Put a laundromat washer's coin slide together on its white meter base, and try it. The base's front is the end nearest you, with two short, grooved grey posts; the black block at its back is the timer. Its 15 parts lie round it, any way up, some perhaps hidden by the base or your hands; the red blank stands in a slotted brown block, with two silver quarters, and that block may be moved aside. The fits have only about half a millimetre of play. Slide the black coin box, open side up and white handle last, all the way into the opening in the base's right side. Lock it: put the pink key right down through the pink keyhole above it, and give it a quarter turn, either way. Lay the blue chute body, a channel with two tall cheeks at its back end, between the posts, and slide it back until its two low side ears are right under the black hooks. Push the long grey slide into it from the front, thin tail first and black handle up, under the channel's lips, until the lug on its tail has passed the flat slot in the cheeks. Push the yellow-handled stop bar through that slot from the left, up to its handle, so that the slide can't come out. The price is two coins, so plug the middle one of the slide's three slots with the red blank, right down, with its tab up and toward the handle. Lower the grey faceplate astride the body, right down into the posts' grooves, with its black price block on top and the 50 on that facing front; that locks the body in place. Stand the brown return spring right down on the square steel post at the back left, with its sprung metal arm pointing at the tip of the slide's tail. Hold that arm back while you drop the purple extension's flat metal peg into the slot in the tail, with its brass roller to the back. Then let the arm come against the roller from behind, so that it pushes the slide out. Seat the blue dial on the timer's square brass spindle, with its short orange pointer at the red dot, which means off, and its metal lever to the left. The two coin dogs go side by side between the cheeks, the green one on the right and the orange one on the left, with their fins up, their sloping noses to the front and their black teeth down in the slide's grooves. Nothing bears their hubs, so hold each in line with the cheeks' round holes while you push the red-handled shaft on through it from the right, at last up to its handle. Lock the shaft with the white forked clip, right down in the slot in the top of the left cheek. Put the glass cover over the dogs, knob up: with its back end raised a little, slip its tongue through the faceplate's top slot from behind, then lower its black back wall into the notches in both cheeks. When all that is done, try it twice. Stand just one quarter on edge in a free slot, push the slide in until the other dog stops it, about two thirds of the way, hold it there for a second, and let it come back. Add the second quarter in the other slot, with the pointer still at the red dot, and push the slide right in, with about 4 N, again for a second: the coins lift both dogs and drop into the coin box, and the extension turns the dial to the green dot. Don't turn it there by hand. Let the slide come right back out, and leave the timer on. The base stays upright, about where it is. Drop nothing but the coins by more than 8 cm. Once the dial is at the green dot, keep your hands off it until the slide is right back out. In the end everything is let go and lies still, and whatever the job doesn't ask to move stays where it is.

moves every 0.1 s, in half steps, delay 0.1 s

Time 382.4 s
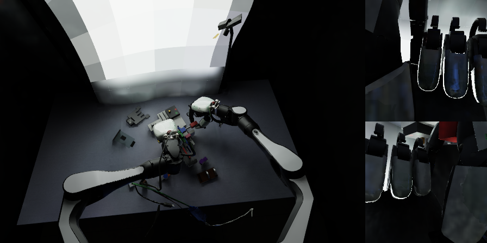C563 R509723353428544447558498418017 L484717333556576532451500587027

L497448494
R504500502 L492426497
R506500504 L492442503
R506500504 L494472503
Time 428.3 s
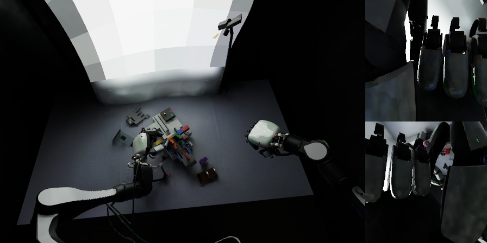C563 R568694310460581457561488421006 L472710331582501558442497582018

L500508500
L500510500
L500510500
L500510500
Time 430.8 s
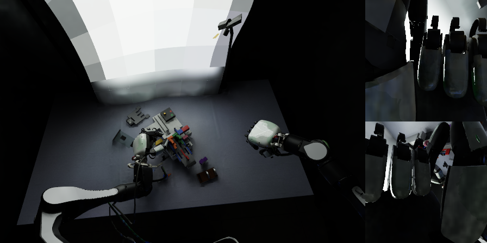C563 R568694310460581457561488421006 L473712331582497557442496582018

L500508496
L500508496
hold
L500494498
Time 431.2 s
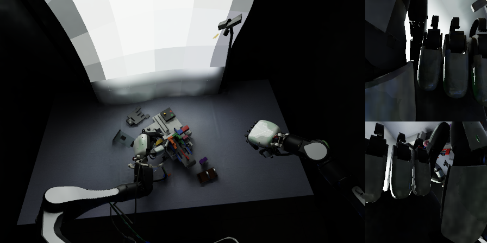C563 R568694310460581457561488421006 L473714331582498558442497582018

L500494498
L498494500
L498494500
L500496500
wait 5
L500504500
L500508500502502498490
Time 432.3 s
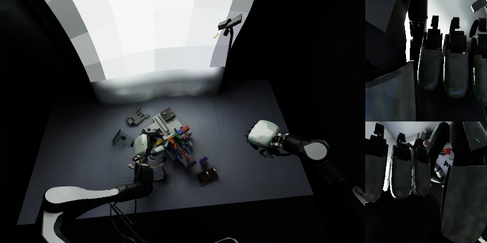C563 R568694310460581457561488421006 L473714331582498557443497582018

L498510500502500496490
L498514500502500498490
L500516500502500498490
L500516500502500498490
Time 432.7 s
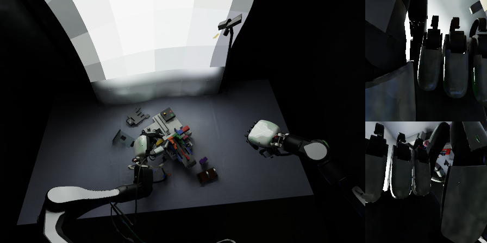C563 R568694310460581457561488421006 L472715331582494557443496582018

L500512500
L500506500
hold
hold
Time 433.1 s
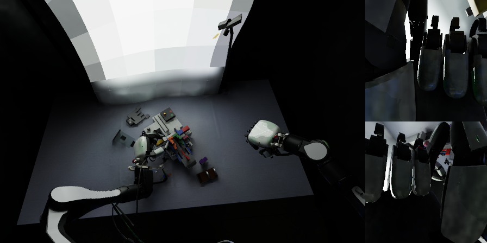C563 R568694310460581457561488421006 L472716331582493557443496582018

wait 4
L500502500500500500520
L500502500500500500520
L500502500500500500516
L500498502500500500510
L500496504502500500507
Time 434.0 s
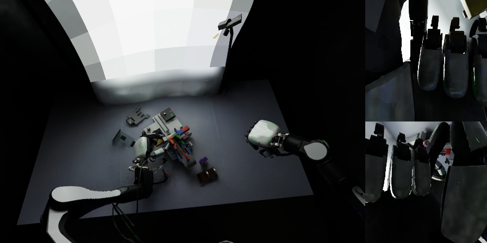C563 R568694310460581457561488421006 L473717330582494557443496582026

L500496502502500500505
L500496502500500500505
L500498500500500500505
L498496500
L496496498
L489490491
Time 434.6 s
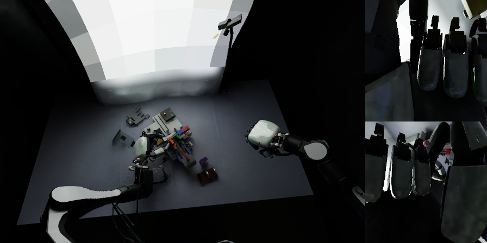C563 R568694310460581457561488421006 L472717330582494557443496582028

L481488486
L475486484
L475486484
L479488488
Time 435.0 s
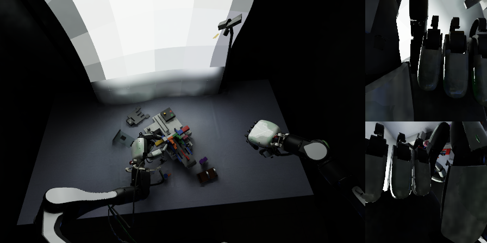C563 R568694310460581457561488421006 L469715328582494557443497582028

L485490491
L487492491
L487492491
L487492491
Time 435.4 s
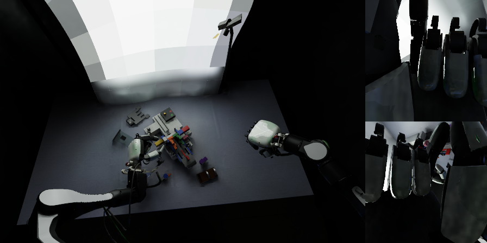C563 R568694310460581457561488421006 L467713326582494557443497582028

L487492491
L492494495
L496498498
hold
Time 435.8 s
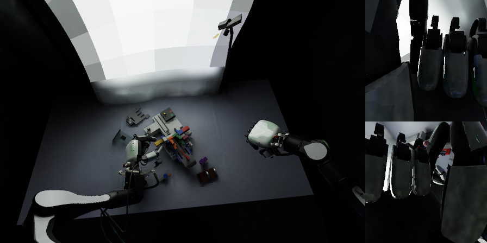C563 R568694310460581457561488421006 L465712325582494557443496582028

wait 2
L507510509496496506511
L515520517493490511511
L534544531484482521523
L549564538476478528520
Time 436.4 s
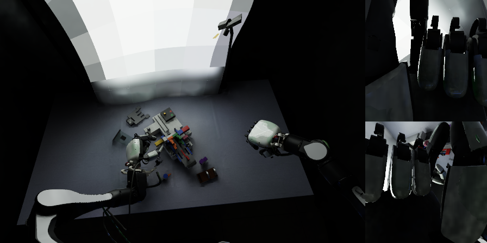C563 R568694310460581457561488421006 L466717328578507563438493578037

L542542524483486513515
L530514506494496498510
L512504501498500498507
L504500502500500500506
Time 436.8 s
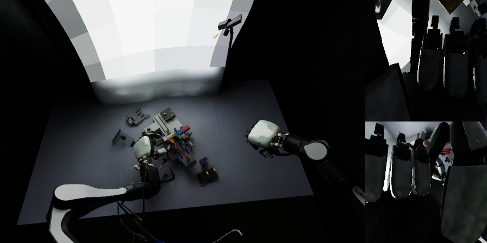C563 R568694310460581457561488421006 L470722331573516567433495574047

L504500500500500500505
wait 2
L500500502
L498500506
L493500509
L489500513
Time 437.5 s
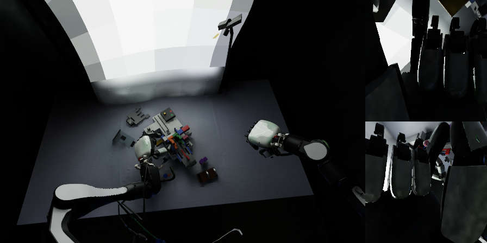C563 R568694310460581457561488421006 L471722332573516567433495574048

L487498515
L489498509
L489498509
L487498513
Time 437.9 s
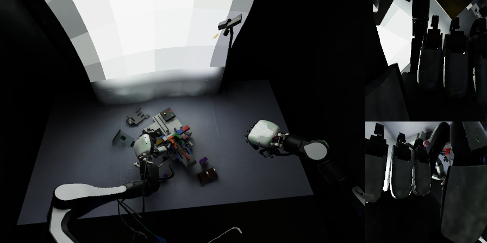C563 R568694310460581457561488421006 L470722333574516566434496575048

L487498513
L487496509
L487496507
L487496507
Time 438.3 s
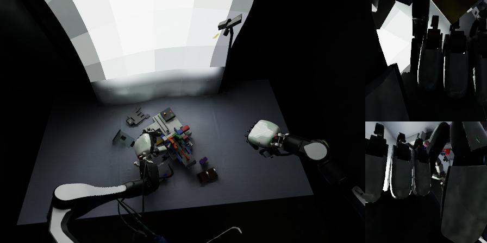C563 R568694310460581457561488421006 L470723334574516565435497576050

L487496507
L487496507
L487496507
L489496507
L490496505
L490496505
L492496505
L492496505
L492496503
L492498503
L494498503
L494498503
L494498503
L494498503
L496498502
L496498502
L496498502
L496498502
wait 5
L501500488
L504502478500500502500
L493486463
L486472453
